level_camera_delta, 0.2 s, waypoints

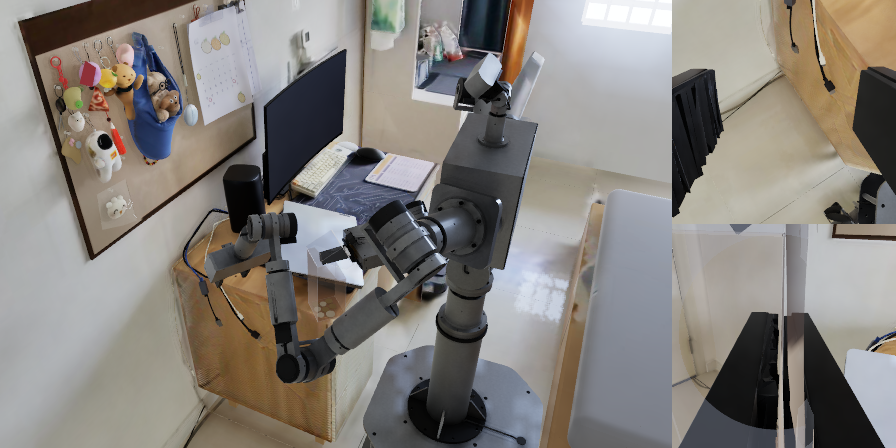R -29 945 1221, -93 6 -36, -36 -1 93, 3. L -257 886 1073, -32 82 48, 84 1 55, 58. Camera 1098, 0 56 83, 100 0 0

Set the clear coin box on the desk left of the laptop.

R500504502499501498497 L500500500500501500501
